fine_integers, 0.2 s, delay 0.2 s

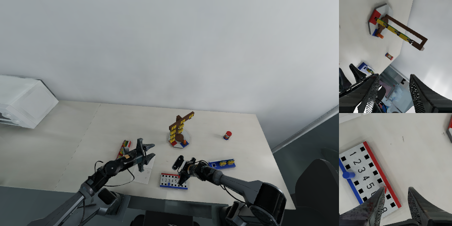R 189 -52 84, 23 32 -92, 88 -48 5, 36. L 222 121 259, 64 -61 -46, 63 8 77, 49. Camera -56 18 917, 63 4 -78, 10 -100 2
18851,-5159,8388,-25126,-15079,-5448,3601,22226,12065,25876,16238,12607,1808,4879

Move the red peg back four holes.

16204,-5621,6975,-25003,-15471,-4036,3580,22219,12052,25886,16231,12610,1797,4962
